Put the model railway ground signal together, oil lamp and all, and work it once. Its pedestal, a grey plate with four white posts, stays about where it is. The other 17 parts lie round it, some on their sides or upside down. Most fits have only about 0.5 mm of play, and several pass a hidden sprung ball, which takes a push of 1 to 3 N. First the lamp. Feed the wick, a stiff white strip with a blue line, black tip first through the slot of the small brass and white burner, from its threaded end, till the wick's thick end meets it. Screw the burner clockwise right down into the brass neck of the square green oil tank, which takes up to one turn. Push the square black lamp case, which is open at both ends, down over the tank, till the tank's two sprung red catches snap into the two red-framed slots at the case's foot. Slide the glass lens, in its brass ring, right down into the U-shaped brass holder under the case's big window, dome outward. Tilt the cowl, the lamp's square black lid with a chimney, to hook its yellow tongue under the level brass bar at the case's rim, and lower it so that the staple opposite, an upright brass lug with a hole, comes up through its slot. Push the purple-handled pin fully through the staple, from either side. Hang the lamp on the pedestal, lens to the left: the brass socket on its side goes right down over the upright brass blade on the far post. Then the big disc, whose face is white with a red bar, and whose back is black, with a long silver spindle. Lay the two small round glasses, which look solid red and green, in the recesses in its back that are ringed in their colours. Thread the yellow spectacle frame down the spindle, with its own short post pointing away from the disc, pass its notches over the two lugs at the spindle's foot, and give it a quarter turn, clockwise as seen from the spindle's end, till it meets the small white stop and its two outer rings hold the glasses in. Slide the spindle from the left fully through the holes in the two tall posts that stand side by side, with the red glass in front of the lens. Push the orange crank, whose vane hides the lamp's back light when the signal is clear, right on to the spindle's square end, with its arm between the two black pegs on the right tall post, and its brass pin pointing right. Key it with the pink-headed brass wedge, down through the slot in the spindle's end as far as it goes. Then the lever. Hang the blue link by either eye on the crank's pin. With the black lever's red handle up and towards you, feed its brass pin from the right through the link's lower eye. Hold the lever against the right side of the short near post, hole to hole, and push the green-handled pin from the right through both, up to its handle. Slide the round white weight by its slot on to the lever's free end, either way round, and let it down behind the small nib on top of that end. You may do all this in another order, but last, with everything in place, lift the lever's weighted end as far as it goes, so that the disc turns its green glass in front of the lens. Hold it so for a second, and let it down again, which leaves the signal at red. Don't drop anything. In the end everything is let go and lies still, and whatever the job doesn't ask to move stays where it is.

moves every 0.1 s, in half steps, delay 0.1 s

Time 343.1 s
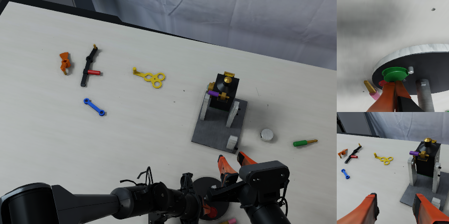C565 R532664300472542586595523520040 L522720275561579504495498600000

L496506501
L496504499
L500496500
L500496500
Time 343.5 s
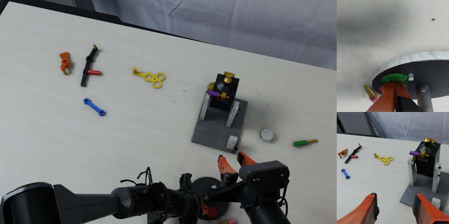C565 R532664300472542586595523520040 L521721275560580504495499600000

L500496500
L502496500
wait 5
R500500500500500500496 L500494500
L498490500
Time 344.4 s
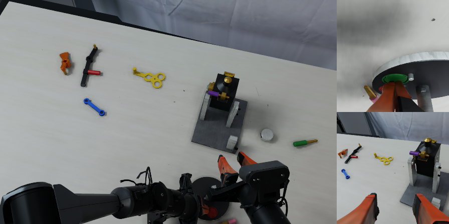C565 R532664300472542586595523520039 L521721275560580504495499600000

L498482500
L498476500
R491472504508502506500 L499468502
R479442507515502513500 L499460504
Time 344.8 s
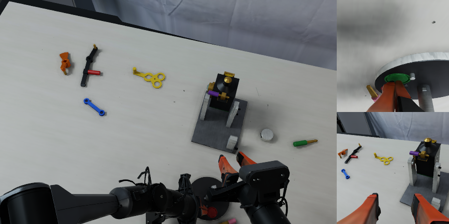C565 R532663300472541587595523520037 L520719275559581503496500600000

R468422506519504520500 L498456507503500497500
R464412503521504526500 L496456509506502499500
R467416498519504528500 L496458509506504499500
R454460490507506529500 L491462521510512500500
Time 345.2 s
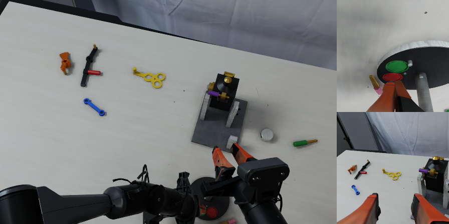C565 R525650302469527591592532522037 L518714275558582503498498600000

R442502483495508530500 L485464532516520500500
R448524482490508525500 L486468534519522502500
R460554481483508514500 L486472534521524501500
R467574475479508507500 L484476535521524501500
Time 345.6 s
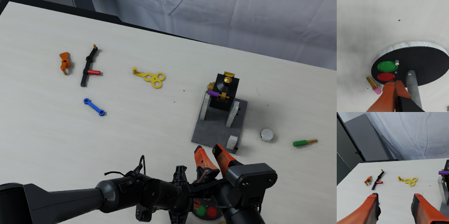C565 R516653299469527591588545517037 L513713280555584502509491599000

R471588472476508504500 L482476537521526501500
R482566478482506502500 L490478527515518501500
R490568478481508498500 L490480527515520501500
R491576471480508495500 L486482528517522502500
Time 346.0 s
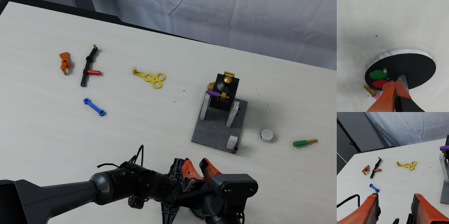C565 R512661296471534589588547510037 L509712283553585501519487597000

R490592467477510491500 L482480535521526503500
R496570474484508492500 L491478529516518500500
R504570474485508489500 L489480530516520500500
R509576471484508485500 L487480530516522500500
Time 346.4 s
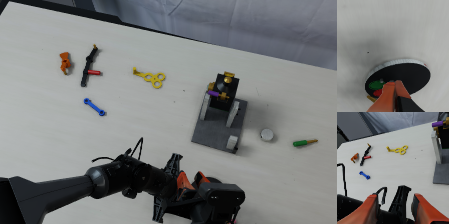C565 R510673292477543587590543502037 L504712288550587501531481593000

R510590465481510482500 L482480535519526502500
R510568473484508485500 L488482528515520501500
R519568475486508483500 L487482532515520503500
R524576473486508477500 L486480536517524502500
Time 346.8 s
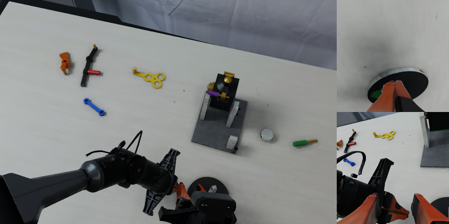C565 R511683288484552584593536495037 L500712292547588500542478588000

R530584470485510473500 L483478539519526502500
R538586470485510471500 L482480544521530503500
R544586471486512468500 L483480547522530505500
R543576475487510470500 L487480546521528503500
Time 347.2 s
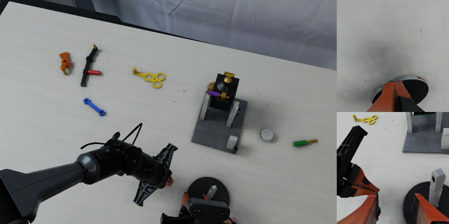C565 R517698283499560580598517488037 L494711299543590500557473577000

R548574484489510472500 L486480551521528503500
R553576491491508469500 L487482555520530505500
R550568494491508473500 L489482550519528504500
R534540496496504483500 L488484561520532507500
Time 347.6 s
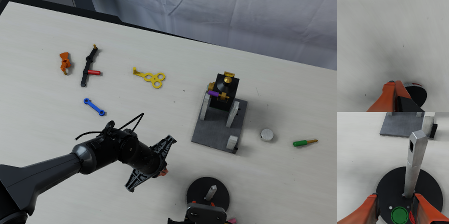C565 R523709282511564576599502484037 L491709307540591501569469565000

R522518499498502492500 L484486572523536509500
R516506498 L486482586525540508500
R514506499 L483482593527542510500
R514506497 L486482596527540510500
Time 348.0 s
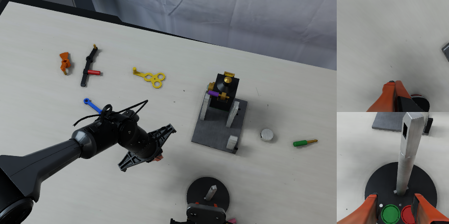C565 R524710282512564576599501484037 L488708318537593503581467548000

R514506497 L486482596527538510500
R512504497 L491484572520528507500
R508502498 L491484574520528507500
L493484580521528509500
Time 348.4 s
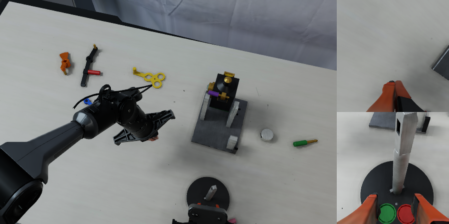C565 R525711281513564576599500483037 L486706333532595506591468527000

L494484576520526507500
L491484580521526509500
L488482587521526509500
L489482583521524509500
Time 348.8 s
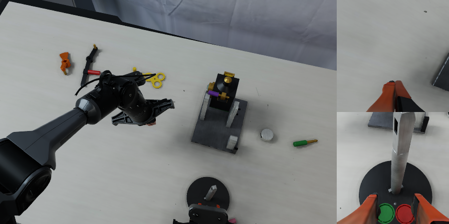C565 R526711281513564576599500483037 L484704346528595510595471511000

L484482586521526509500
L480484589521526511500
L481484585521526511500
L476486586521524511500
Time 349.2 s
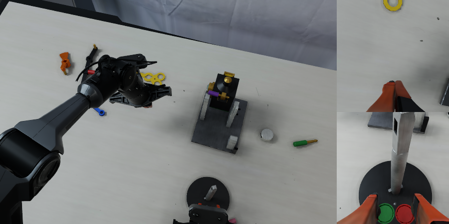C565 R526711281513564576599499483037 L481703360524596515597476495000

L472486589522524513500
L471486585522524513500
L467488586520524516500
L465490585520524516500
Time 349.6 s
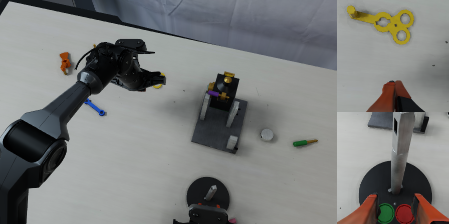C565 R526711281513564576599499483037 L478702371520596520597483482000

L465492578518522514500
L473492560515516511500
L481498550513512509500
L486502545512510507500
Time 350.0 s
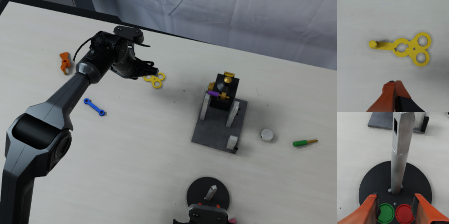C565 R526711281513564576599499483037 L473703382515596524596492472000

L488504542510510506500
L489504538509508504500
L490500533509506504500
L493496529509504502500
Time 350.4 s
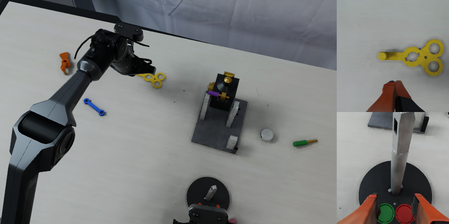C565 R526711281513564576599499483037 L471706386513596525595495468000

L494494528509504502500
L494494528509504502500
L494494528509504502500
L494494526509504502500
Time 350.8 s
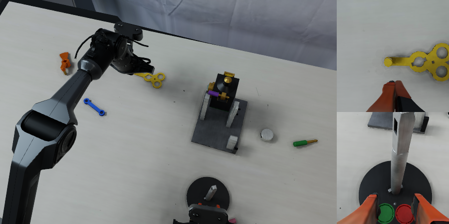C565 R526711281513564576599499483037 L470707388512596526594497466000

L497490521508504500500
L500488516508502500500
L502484516508502498500
L502484516508502498500
